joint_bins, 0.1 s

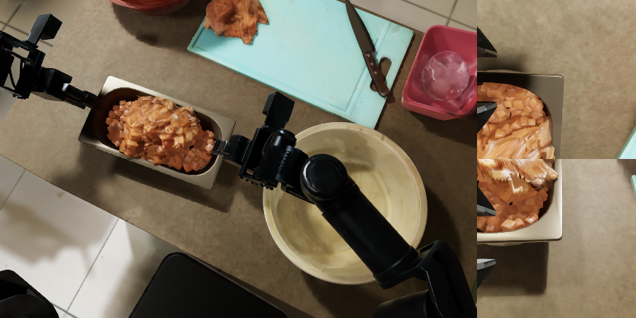R joints -62 -11 77 -79 -143 33 -56, 407 156 84, 3 51 -86, 14 -86 -50, 46. L joints 79 97 62 -74 103 67 -24, 357 494 84, 19 -48 -86, 15 -85 51, 47. Camera 224 25 902, 22 12 -97, 49 -87 0

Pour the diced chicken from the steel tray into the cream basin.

128 129 129 130 130 128 130 108 130 129 127 128 130 125 129 109
